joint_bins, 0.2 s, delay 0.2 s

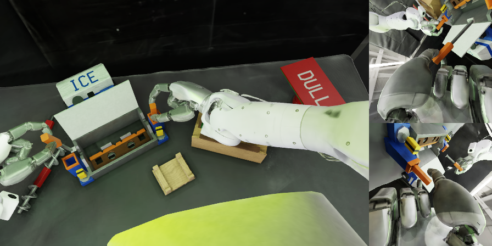R joints 87 -15 -39 64 -28 -27 17, 548 63 107, 0 81 -59, -100 1 1, 32, tips -48 -73 199, -45 -113 199, -25 -78 96, -5 -80 91, 14 -87 81. L joints 110 -79 -54 98 -40 -26 32, 459 287 201, 35 -84 -42, 93 35 8, 13, tips -43 83 193, -43 105 193, -26 76 99, -5 79 94, 13 84 83. Camera 167 43 784, 44 -7 -90, -16 -99 0

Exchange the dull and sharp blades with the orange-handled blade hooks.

128 128 128 128 128 127 128 0 131 121 126 131 136 125 128 128 128 128 128 128 128 128 128 128 128 128 128 128 128 128 0 128 128 128 128 128 128 128 128 128 128 128 128 128 128 128
